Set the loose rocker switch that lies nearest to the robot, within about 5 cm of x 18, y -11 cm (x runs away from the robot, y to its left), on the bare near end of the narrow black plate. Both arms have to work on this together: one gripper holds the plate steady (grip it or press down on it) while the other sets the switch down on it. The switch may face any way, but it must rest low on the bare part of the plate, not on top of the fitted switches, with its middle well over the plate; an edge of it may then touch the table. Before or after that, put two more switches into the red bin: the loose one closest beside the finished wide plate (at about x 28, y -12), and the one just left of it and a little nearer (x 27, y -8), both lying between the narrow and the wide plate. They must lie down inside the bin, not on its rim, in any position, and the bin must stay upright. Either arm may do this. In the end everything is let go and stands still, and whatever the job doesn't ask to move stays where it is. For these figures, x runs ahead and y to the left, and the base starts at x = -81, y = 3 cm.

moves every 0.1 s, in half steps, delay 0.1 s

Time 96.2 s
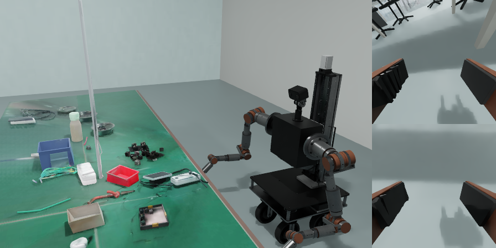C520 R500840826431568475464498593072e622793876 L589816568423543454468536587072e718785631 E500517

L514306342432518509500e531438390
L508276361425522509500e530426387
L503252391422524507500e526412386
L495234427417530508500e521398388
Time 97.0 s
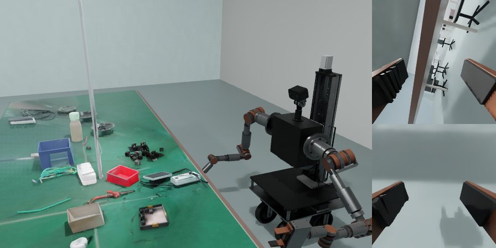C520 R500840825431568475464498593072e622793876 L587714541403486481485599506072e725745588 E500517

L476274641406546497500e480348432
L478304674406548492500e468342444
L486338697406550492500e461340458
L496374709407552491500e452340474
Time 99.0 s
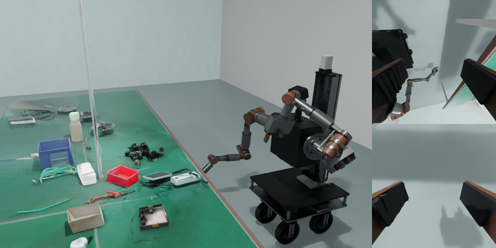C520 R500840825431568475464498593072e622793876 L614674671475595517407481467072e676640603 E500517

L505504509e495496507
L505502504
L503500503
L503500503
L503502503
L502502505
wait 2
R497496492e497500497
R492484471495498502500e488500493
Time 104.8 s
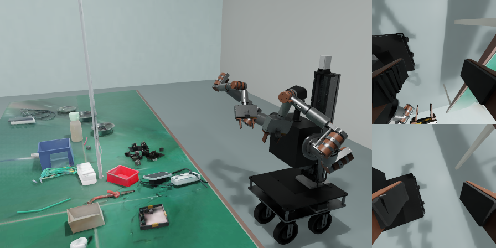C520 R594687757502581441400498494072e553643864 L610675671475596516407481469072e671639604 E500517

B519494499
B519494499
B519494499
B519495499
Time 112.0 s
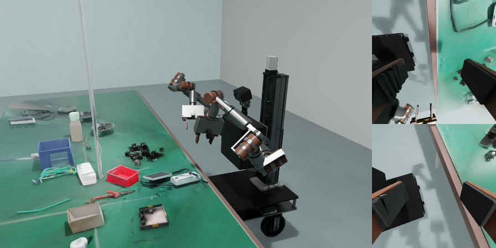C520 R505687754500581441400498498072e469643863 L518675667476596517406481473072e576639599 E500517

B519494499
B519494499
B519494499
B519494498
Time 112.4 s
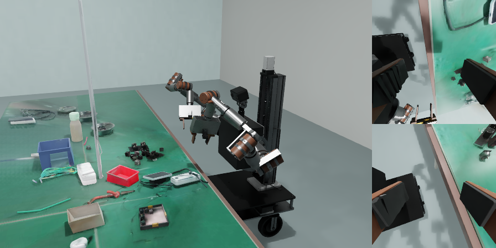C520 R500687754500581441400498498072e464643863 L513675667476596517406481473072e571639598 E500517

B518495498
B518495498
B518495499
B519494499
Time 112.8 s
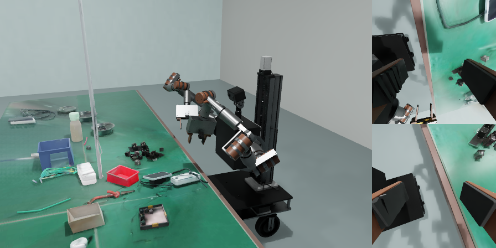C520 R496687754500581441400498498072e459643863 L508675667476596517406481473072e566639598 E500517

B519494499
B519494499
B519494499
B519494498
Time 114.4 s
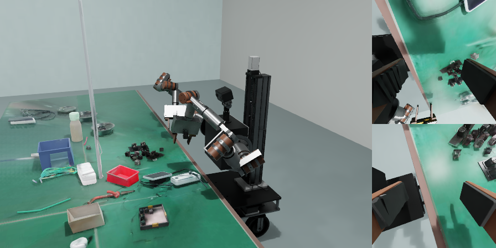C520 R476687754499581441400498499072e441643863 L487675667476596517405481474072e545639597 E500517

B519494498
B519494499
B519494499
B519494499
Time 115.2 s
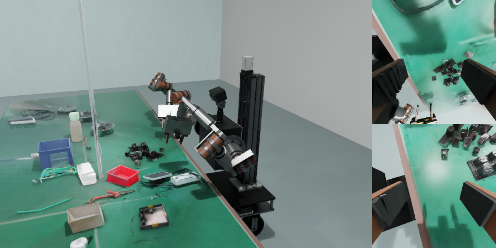C520 R466687754499581441400498499072e431643864 L477675667476596518405481475072e534639597 E500517

B518495499
B519495499
B519494498
B514495499
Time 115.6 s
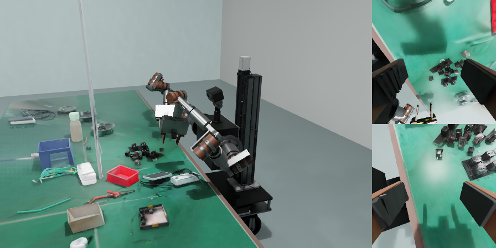C520 R461687754499581441400498500072e427643864 L472675667476596518405481475072e529639597 E500517

B509497499
B505498499
hold
hold
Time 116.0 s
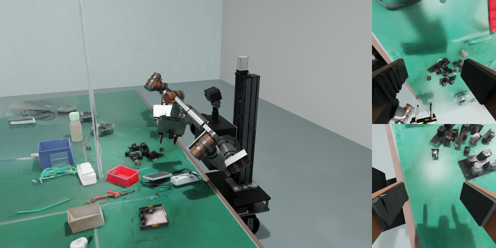C520 R459687754499581441400498500072e425643864 L470675667476596518405481475072e526639598 E500517

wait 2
L492502506501496498500e494496506
L473506525502486494500e476490528
L448514548504474489500e455482555
L426526570505462485500e436480580
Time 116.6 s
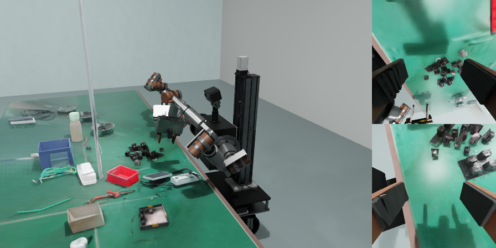C520 R459687754499581441400498500072e425643864 L464676672479596517408486465072e520637605 E500517

L412538587504454482500e422484603
L405552601501450484500e414492619
L404564607501448485500e416504628
L412572608502450488500e424516629
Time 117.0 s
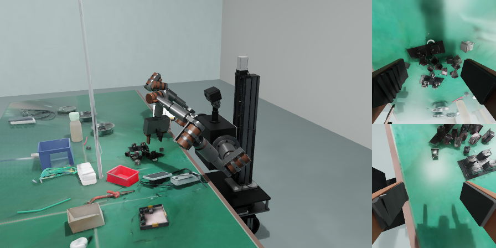C520 R459687754499581441400498500072e425643864 L444685693484598513427497432072e505636626 E500517

L424574603501454492500e435524622
L440568592497462495500e448528607
L458554570499472497500e464526583
L477534543500484500500e480516548
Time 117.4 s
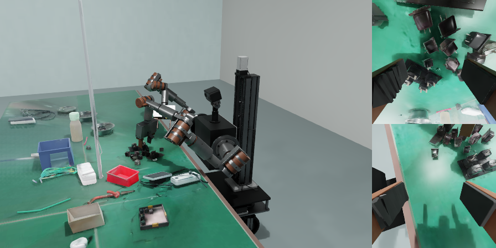C520 R459687754499581441400498500072e425643864 L431699712485598509449500414072e494640647 E500517

L491512516e492508518
L499502504
hold
hold
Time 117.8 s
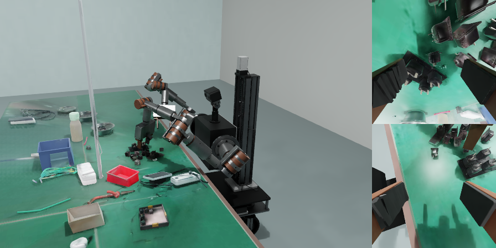C520 R459687755498581441400498500072e425643865 L430700714484598509451500413072e492641651 E500517

hold
L501508498501500498466
L503514497501500498466
L503514497498500499485
L501510496
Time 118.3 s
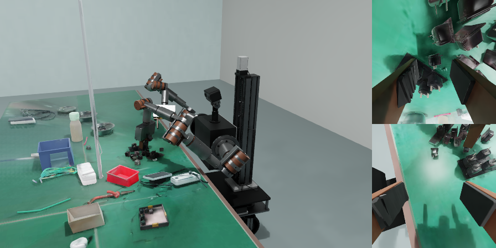C520 R459687755498581441400498500072e425643865 L430702714485599508451500413040e491642651 E500517

L500510500
L499512502
L500510500
L500508500
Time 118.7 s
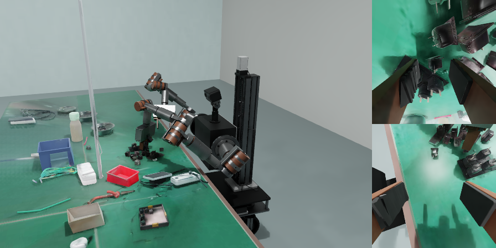C520 R459687755498581441400498500072e425643865 L430704714485599508451500413039e491642650 E500517

L500508500
L500508500
L498506499
L500504500
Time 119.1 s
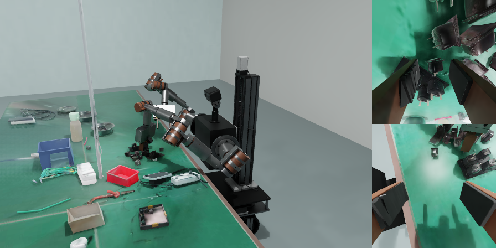C520 R459687755498581441400498500072e425643865 L430706714485599508451500413039e491643650 E500517

L500504500
L499506502
L499506502
L498506499
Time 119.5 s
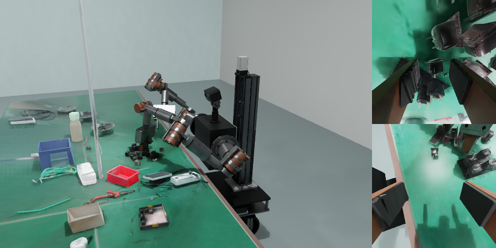C520 R459687755498581441400498500072e425643865 L430707715485599508451500413039e490643650 E500517

L498506499
L500506500
L500506500
L500506500
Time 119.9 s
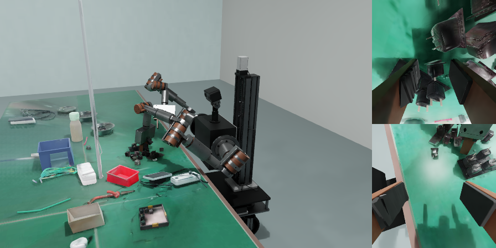C520 R459687755498581441400498500072e425643865 L430708715485599508451500413039e490644650 E500517

L500504500
hold
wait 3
L500502500500500500495
L500502500500500500495
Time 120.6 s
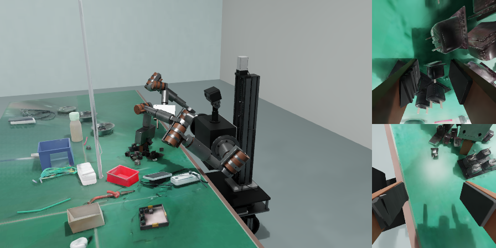C520 R459687755498581441400498500072e425643865 L430709715485599508451500413036e490644650 E500517

L500500500500500500491
L500500500500500500491
L500500500500500500491
L500500500500500500491
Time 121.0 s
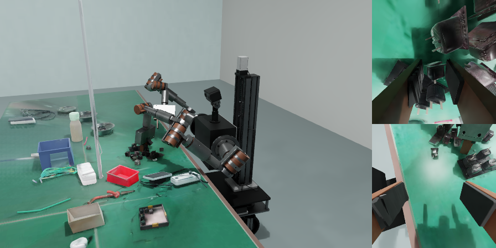C520 R459687755498581441400498500072e425643865 L430709715485599508451500413029e490644650 E500517

L500500500500500500495
L500500500500500500495
L500500500500500500495
L500500500500500500506
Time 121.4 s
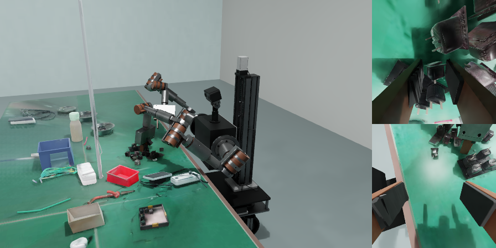C520 R459687755498581441400498500072e425643865 L430709715485599508451500413029e490644650 E500517

hold
hold
L503478499e506492502
L510436495e517478507
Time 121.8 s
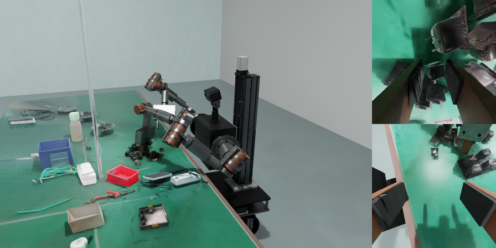C520 R459687755498581441400498500072e425643865 L430708714485599508451500413029e491643650 E500517

L512426495e520474509
L506460500e511486506
L502492501
hold
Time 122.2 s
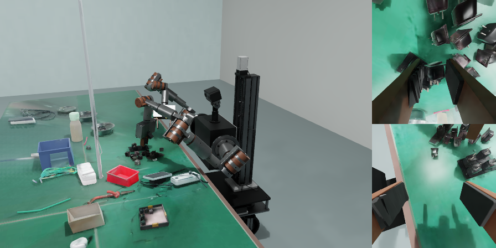C520 R459687755498581441400498500072e425643865 L431698713484598508452500412029e493640650 E500517

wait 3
L488496484e500500494
L460484443498502506500e500502473
L428474386496502511500e501506446
L411470333496500513500e502512421
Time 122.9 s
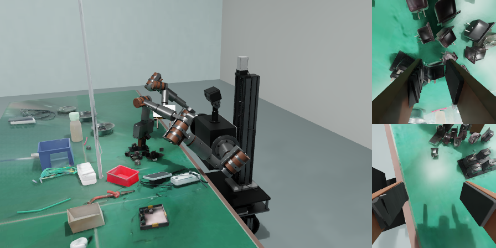C520 R459687755498581441400498500072e425643865 L423695702481598507449496414029e493641644 E500517

L410472292494498513500e507516408
L423480269490496511500e512520405
L446490264489496507500e515522408
L468500286491496503500e516522419
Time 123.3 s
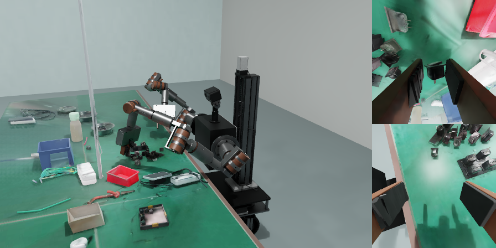C520 R459687755498581441400498500072e425643865 L407691649473596499451485414029e495645626 E500517

L486506327491496501500e514520437
L498506396e510514461
L500502462e503506484
L500500494
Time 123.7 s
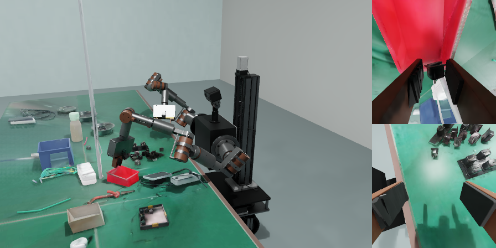C520 R459687754499581441400498500072e425643864 L406692629473596495453482414029e497648617 E500517

L500500500
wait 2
L500520500e501506492
L501560503e506516470
L508586507e510524457
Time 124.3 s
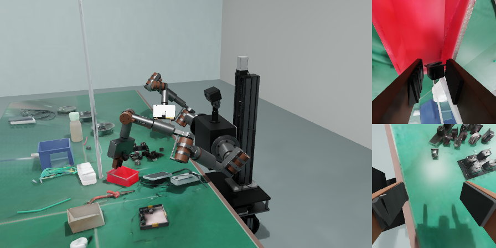C520 R459687754499581441400498500072e425643864 L406697630472596495452482414029e498649614 E500517

L513572506e508522463
L508532502e504510482
L502506501
hold
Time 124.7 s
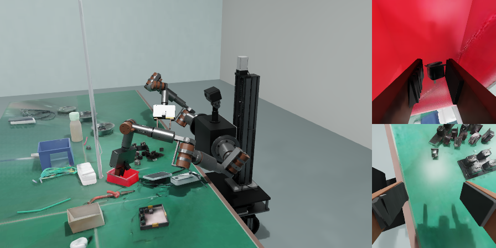C520 R459687754499581441400498500072e425643864 L408707631473596495452482414029e499652609 E500517

hold
hold
L500500500500500500514
L500500500500500500510
hold
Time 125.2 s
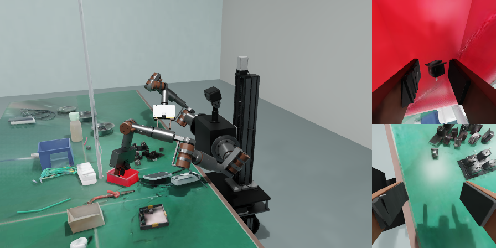C520 R459687754499581441400498500072e425643864 L408707631473596495452482414040e499652609 E500517

hold
hold
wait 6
L502474501e501490509
L508428501e505474525
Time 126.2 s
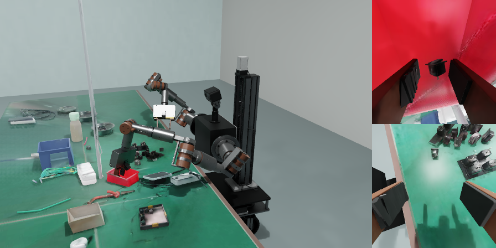C520 R459687754499581441400498500072e425643864 L408703630473596495453482414039e499650611 E500517

L511420504e506470527
L505458504e504484514
L499490502
hold
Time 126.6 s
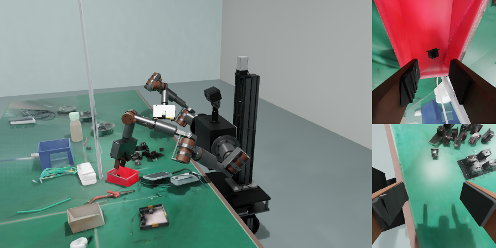C520 R459687754499581441400498500072e425643864 L409694631472596495453482414039e500647613 E500517

hold
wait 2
L502498520499508497500e497498510
L508496572497526495500e487492534
L518494638495548490500e477484564
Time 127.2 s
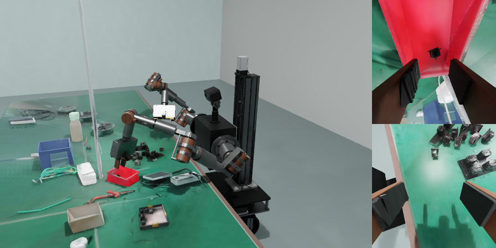C520 R459687754499581441400498500072e425643864 L410694637474596496445482418039e498646619 E500517

L534496690490568484500e469482595
L554504718489582482500e467484613
L575514725490586480500e473488620
L589522708490582480500e480494618
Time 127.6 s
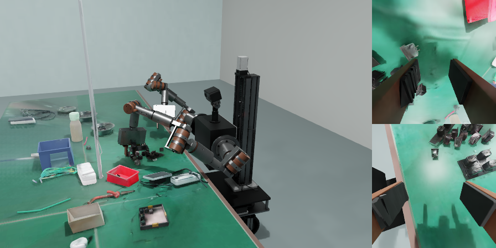C520 R459687754499581441400498500072e425643864 L421695681487599501408488463039e493644638 E500517

L593526678492574480500e488498608
L580524634496558482500e493502584
L552516578497534489500e498502552
L520506530499512497500e500502519
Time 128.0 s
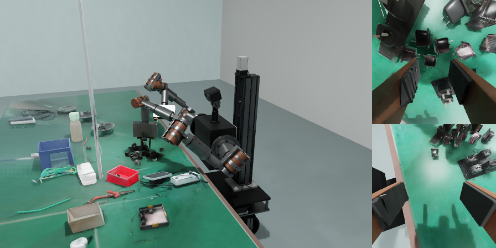C520 R459687755498581441400498500072e425643864 L437700711500600500400500506039e490643655 E500517

L504500506
hold
hold
hold
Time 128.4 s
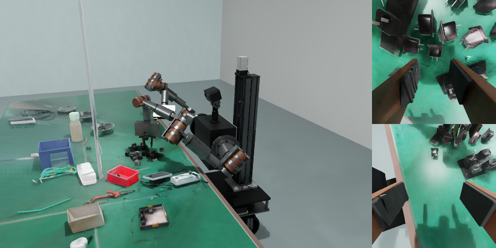C520 R459687755498581441400498500072e425643864 L437699711500600500400500507039e490644657 E500517

L499508497500500500495
L497514497501500498495
L497512495501500498495
L499512497
L500512500
